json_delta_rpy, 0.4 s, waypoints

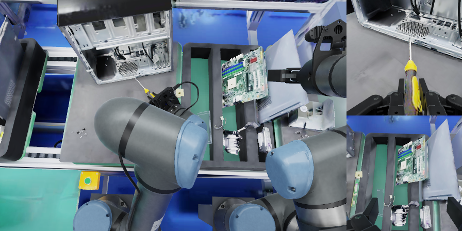R 370 -289 443, 48 2 -87, 3 -100 -1, 88. L 473 95 48, 61 55 -56, 67 -74 0, 21. Camera 63 3 994, 33 0 -94, 2 -100 1

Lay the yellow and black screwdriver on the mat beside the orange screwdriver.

{"left": {"position": {"x": -109.5, "y": -44.7, "z": -2.3}, "rotation": {"roll": 0.4, "pitch": 0.2, "yaw": -29.0}, "grip": 0.00}}
